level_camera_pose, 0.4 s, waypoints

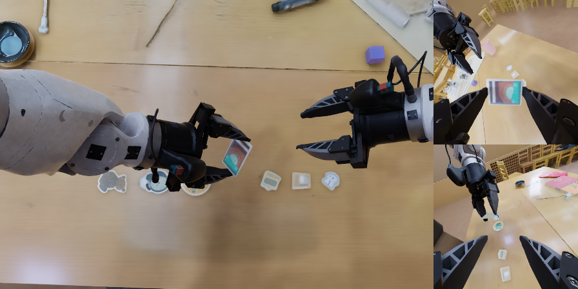R 145 676 175, -83 56 0, 20 29 94, 62. L 27 700 146, 79 61 -2, -41 51 -76, 60. Camera 858, 0 97 23, 100 0 0
R536669294417556500520529594062 L507675287579561498459551424060

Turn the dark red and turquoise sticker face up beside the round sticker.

R543672296441581500528520594062 L507682285554584498463522410050
